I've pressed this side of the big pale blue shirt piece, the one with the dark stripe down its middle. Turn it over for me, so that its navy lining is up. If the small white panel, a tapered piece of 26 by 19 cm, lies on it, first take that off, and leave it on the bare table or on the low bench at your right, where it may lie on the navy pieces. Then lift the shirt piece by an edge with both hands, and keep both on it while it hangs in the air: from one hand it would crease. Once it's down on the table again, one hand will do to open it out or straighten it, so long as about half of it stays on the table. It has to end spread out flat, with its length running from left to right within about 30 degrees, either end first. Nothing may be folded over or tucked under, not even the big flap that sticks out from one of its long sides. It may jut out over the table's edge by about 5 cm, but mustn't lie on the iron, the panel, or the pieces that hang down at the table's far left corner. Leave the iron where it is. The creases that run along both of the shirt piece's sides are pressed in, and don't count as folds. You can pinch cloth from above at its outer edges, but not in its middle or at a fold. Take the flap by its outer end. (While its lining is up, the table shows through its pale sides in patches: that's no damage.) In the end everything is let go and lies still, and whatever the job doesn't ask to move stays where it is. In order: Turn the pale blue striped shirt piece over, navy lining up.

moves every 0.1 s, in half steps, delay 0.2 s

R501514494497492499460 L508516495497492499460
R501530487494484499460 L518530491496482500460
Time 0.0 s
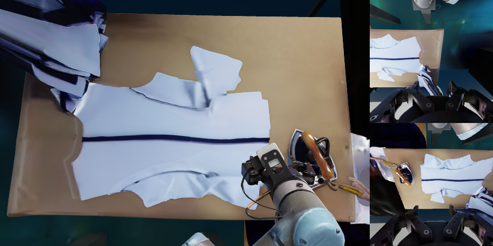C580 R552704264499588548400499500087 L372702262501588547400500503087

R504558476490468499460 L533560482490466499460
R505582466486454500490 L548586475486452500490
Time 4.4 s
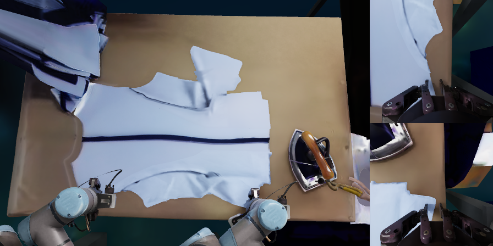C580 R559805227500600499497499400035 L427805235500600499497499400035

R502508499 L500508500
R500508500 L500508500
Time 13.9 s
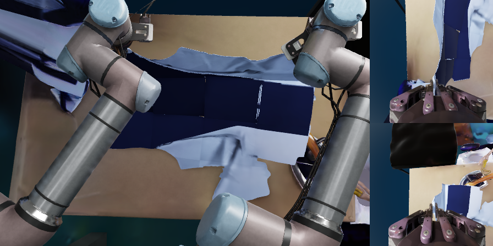C580 R588732345510599512498512401009 L455739347493599512498512401009

R501514516 L498514515
R500506507 L498508508
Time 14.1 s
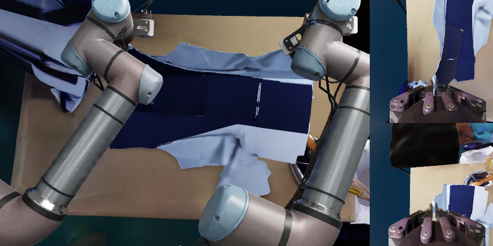C580 R588737350510599512498512401009 L455743352493599512498512401009

L499504506
R501496497
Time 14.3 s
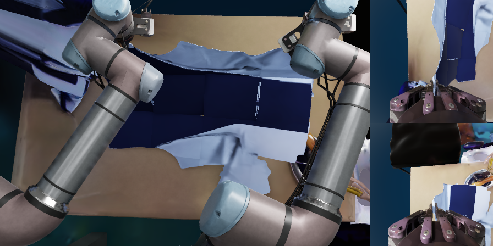C580 R588738351510599511498512401009 L455743352493599512498512401009

R501494494
R501494494
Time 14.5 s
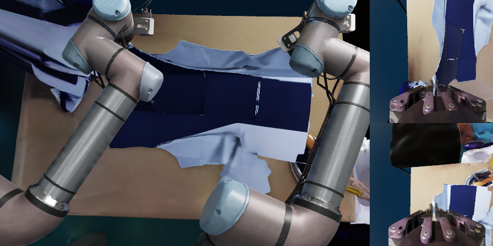C580 R588738351510599511498512401009 L455744353493599512498512401009

R501494494
R501494494
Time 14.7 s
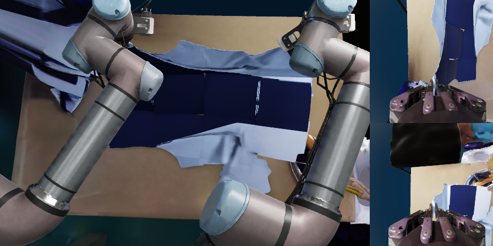C580 R588738351510599511498512401009 L455744353493599512498512401009

R500496496
hold
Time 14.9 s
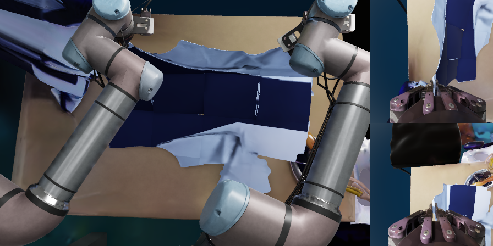C580 R588737351510599512498512401009 L455744353493599512498512401009

hold
hold
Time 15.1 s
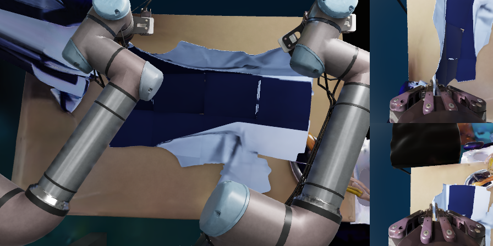C580 R588737351510599512498512401009 L455744353493599512498512401009

hold
hold
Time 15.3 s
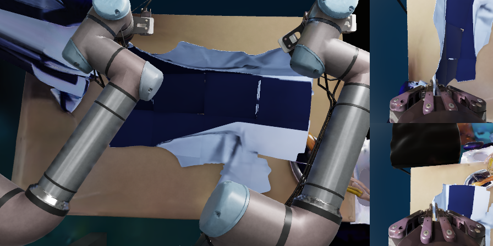C580 R588737351510599512498512401009 L455744353493599512498511401009

hold
R497516521 L500510514
R494532539 L498522532500498500491
R496550580504500500492 L500540571504498500491
R498564614509498499492 L501560603510496501491
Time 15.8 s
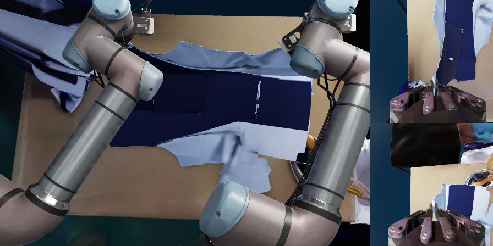C580 R588738351510599511498512401009 L455744353493599512498512401009

R501576638514498500492 L502574628514496500491
R504584653519498500492 L503582642519496500491
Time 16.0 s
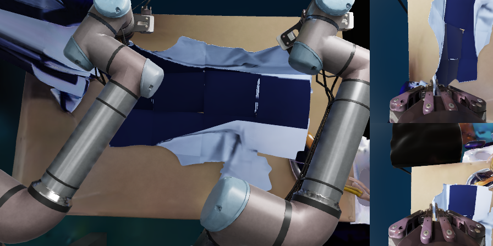C580 R588740355510599512498512401009 L455746356493599512498512401009

R506598654526498500492 L505596641524496501491
R507608651531496500492 L506606635529496501491
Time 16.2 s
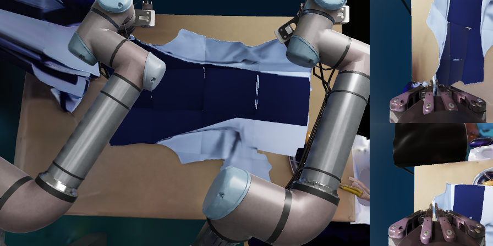C580 R588744363510598515499515401009 L455750364493599515499515401009

R508618646533496500492 L508616627533496500491
R508624641535496499492 L509622620535496499491
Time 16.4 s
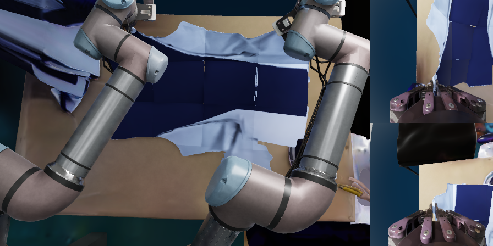C580 R588750372510598519499520402009 L456755372493598519500519402009

R509630636533496500492 L509626612533496500491
R510634633532496502492 L510630607532496502491
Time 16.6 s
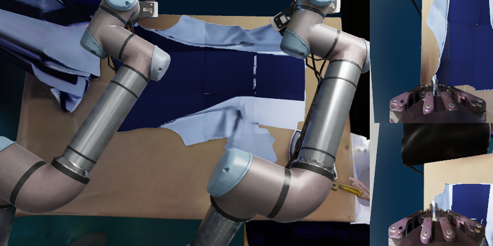C580 R589758383510596528500528404009 L456763382492596528501528404009

R511642623524496501492 L509632598524496501491
R511648616520496502492 L511636592520498502491
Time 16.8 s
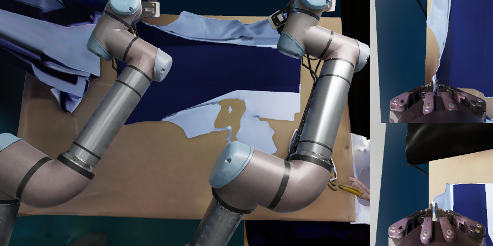C580 R590766391509593535501535406009 L457771388492594534502535406009

R511656604513498501492 L510638584513498501491
R510662595508498502492 L508642577508498502491
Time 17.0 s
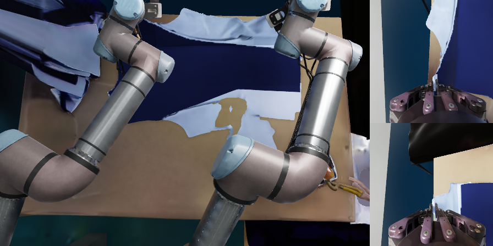C580 R591775399509591539502539408009 L458779394491592539502539408009

R507654576 L506636562
R505646558 L505626549
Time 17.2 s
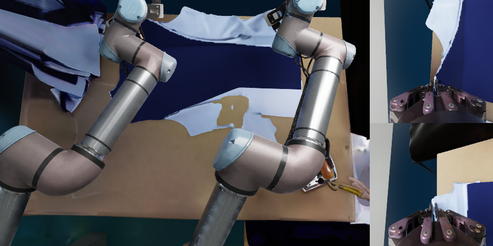C580 R591782403508591541502541409009 L458785398491591541502541409009

R504622540 L503606536
R502602529 L501588525
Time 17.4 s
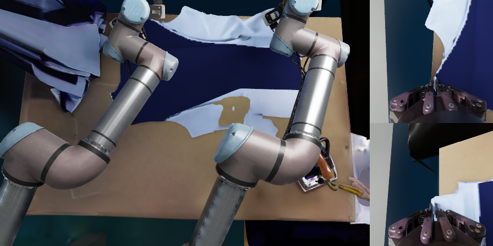C580 R592791408508590542502542409009 L459793402491590542503542409009

R502568518 L501560516
R500544512 L499540510
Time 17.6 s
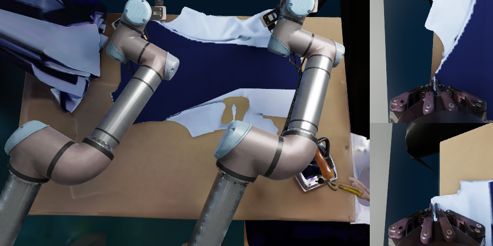C580 R592799411508590543502543410009 L459799404490590542503542410009

R500526507 L499526506
R499516503 L499516503
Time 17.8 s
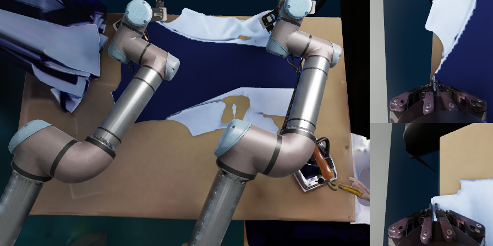C580 R592803412508590543502543410009 L459803406490590542503543410009

R498508501 L498512501
R498506501 L498508501
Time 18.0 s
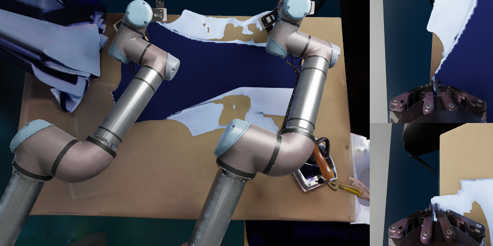C580 R592805413508590543502543410009 L459804406490590542503543410009

R498506501 L498508501
R498506501 L498508501
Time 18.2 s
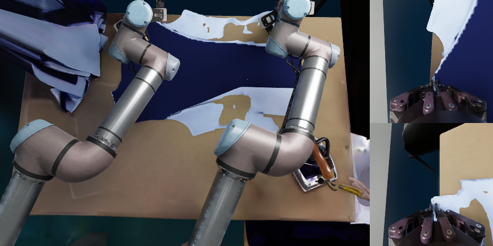C580 R592805413508590543502543410009 L459805406490590542503543410009

R498506501 L498506501
L498506501
L500504500
hold
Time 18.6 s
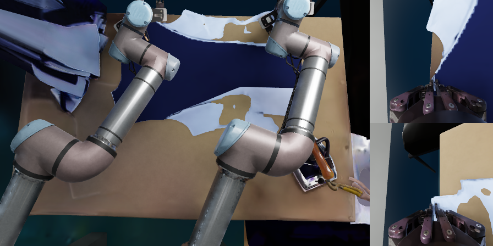C580 R592806413508590543502543410009 L459805406490590542503543410009

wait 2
R500500500498500501527 L500500500498500501526
R500498500498500501527 L500500500498500501526
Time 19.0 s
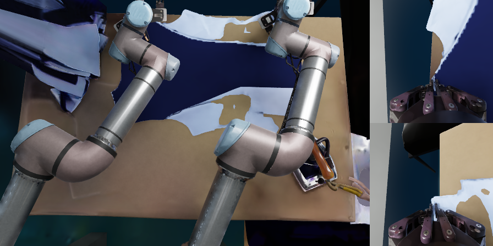C580 R592806413508590543502543410009 L459805406490590542503543410009

R499494498498500501527 L499496498498500501526
R499492498500500500527 L499492498500500500526
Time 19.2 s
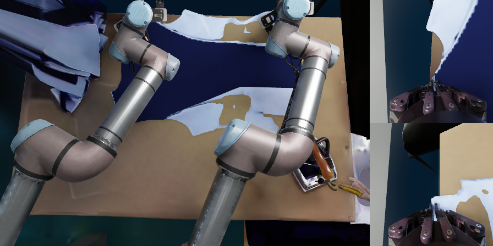C580 R592806413508590543502543410009 L459805406490590542503543410009

R499476498500500500518 L498478497500500500517
R500462496 L499466494
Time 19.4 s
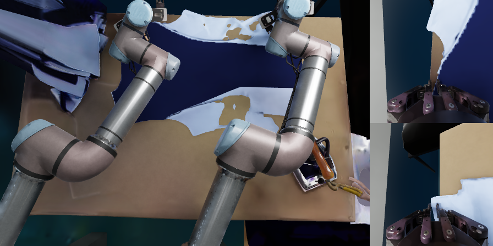C580 R592806413507590543502542409024 L459805406490590542503542410024

R495414473 L493416474
R490368454 L487368456
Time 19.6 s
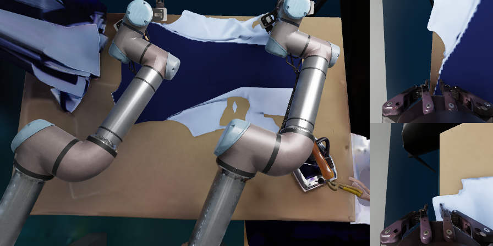C580 R592805413507590542502542409035 L459805406490590542503542409034

R480322407 L474320410
R473292366 L463288370
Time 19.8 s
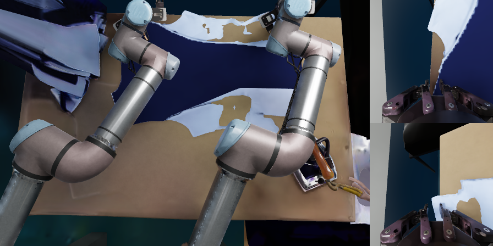C580 R592802412507590542502542409035 L459802405490590542502542409034

R469298348 L457296352
R467314341 L453312345
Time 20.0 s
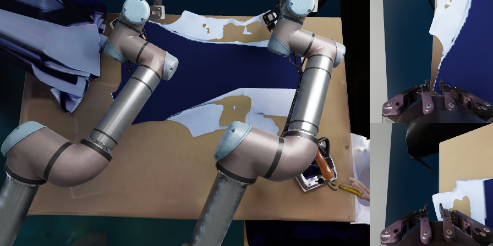C580 R590789406507590542502542409035 L457789399490590541502542409034

R473366378 L464364381
R483414416 L475410419
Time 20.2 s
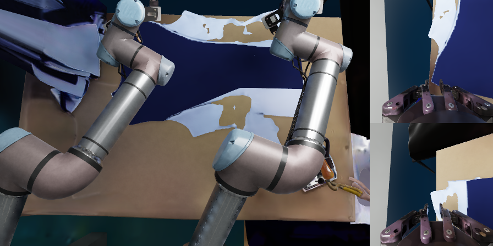C580 R588777397507590542502542409035 L454777390490590541502542409034

R491450451 L485448453
R497474476 L494470475
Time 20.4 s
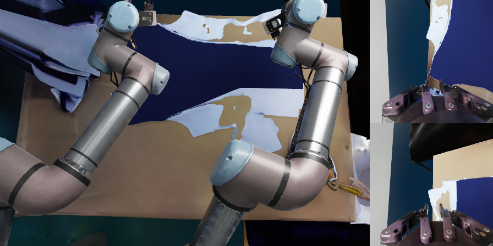C580 R587769389507590542502542409035 L452769383490590541502542409034

R499486491 L498482489
L500488496
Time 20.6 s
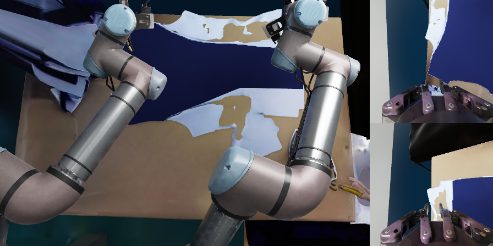C580 R586767387507590542502542409035 L451767381490590541502542409034

R501504506 L503494501
R501506509 L502500503
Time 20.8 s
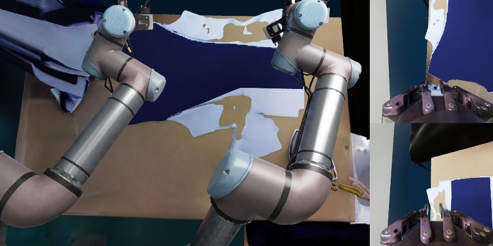C580 R586765385507590542502542409035 L451765380490590542503542409034

R501508509 L502502503
R501508509 L500504504
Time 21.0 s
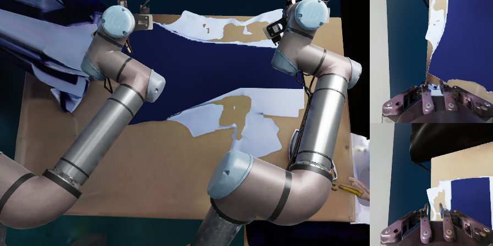C580 R586765385507590543502543410035 L451765379490590542503542409034

R501510506 L500504504
R499506503 L500506504
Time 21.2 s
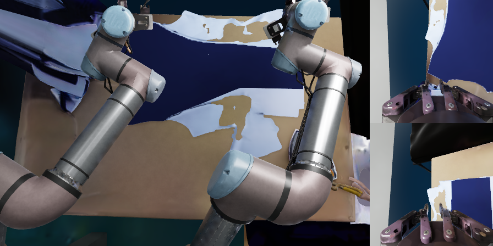C580 R586765386508590543502543410035 L451765380490590542503542409034

R498504501 L499508503
L500508500
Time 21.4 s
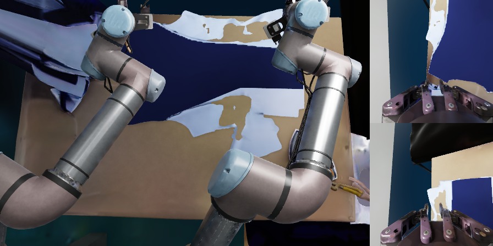C580 R586765386507590543502543410035 L451764380490590542503543410034

L499504498
hold
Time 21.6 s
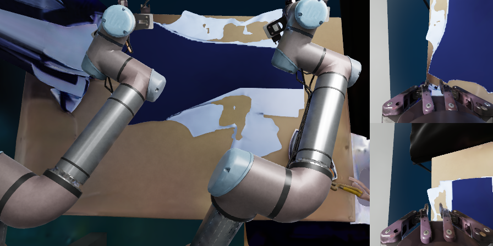C580 R586766387507590543502543410035 L451765380490590542503543410034

hold
hold
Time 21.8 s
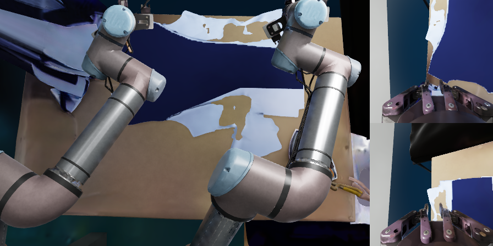C580 R586766387507590542502542409035 L451765380490590542503543410034

hold
hold
R502496499
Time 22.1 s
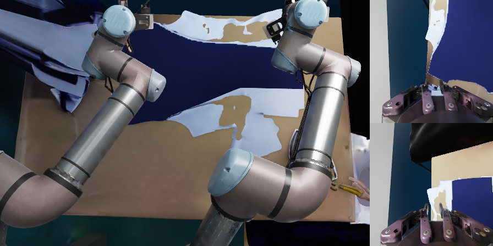C580 R586766387507590542502542409035 L451766380490590542503542409034

hold
L500496500
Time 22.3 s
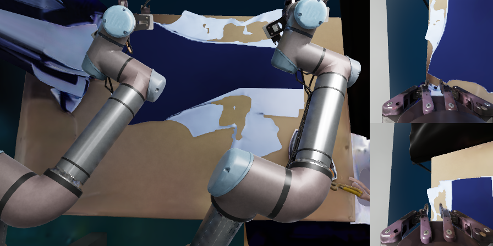C580 R586766386507590542502542409035 L451766380490590542502542409034

L501496502
L501496502
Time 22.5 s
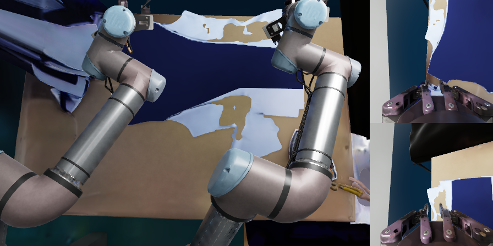C580 R586766386507590542502542409035 L451766380490590542502542409034

hold
hold
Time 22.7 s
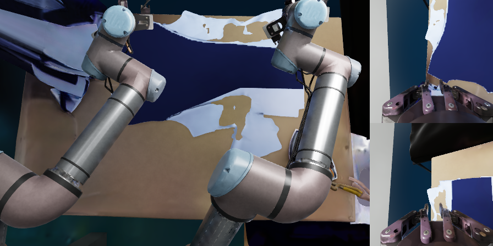C580 R586766386507590542502542409035 L451766380490590542503542409034

hold
hold
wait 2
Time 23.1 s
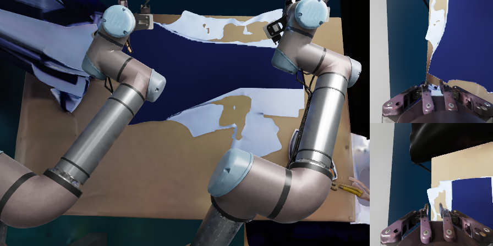C580 R586766386507590542502542409035 L451765380490590542503542409034

hold
hold
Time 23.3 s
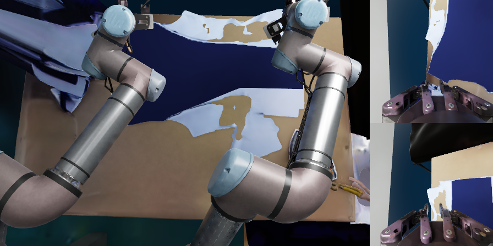C580 R586766386507590542502542409035 L451765380490590542503542410034

hold
hold
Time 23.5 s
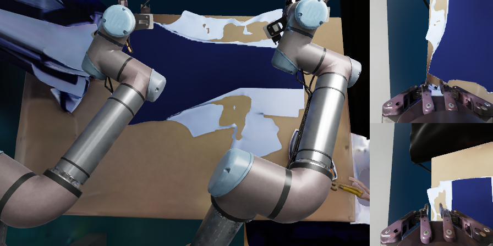C580 R586766386507590542502542409035 L451765380490590542503543410034

hold
hold
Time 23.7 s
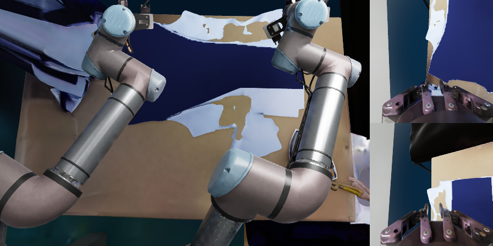C580 R586766386507590543502543410035 L451765380490590542503543410034

hold
hold
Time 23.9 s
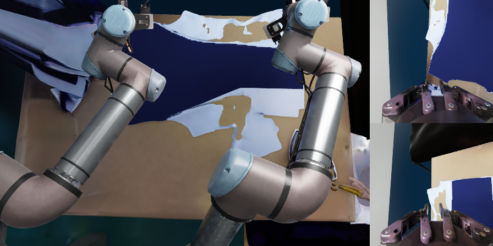C580 R586766386507590543502543410035 L451765380490590542503543410034

hold
hold
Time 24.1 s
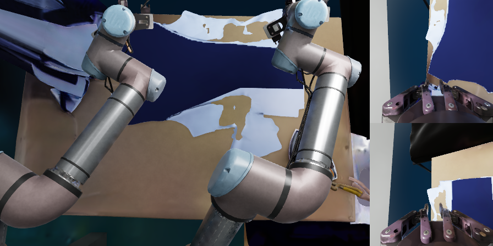C580 R586766386507590543502543410035 L451765380490590542503543410034

hold
hold
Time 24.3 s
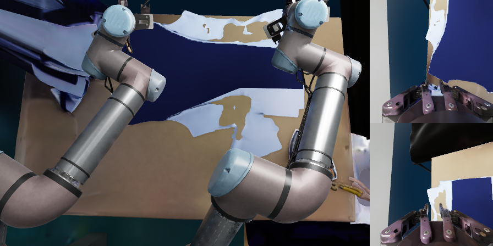C580 R586766386507590543502543410035 L451765380490590542503543410034

done
